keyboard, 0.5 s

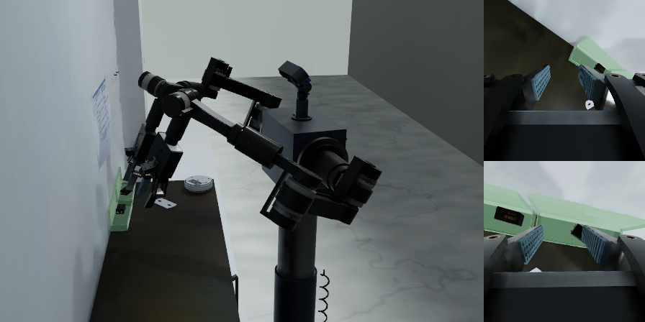R -390 734 1791, -40 91 -5, -29 -7 95, 61. L -282 666 1511, -42 89 17, -48 -38 79, 47. Base. Head 0 40. Camera 793, 0 34 94, 100 0 0

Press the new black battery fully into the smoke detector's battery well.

R> a6 f8 w31 k3 e24 j1 z2 L> z2
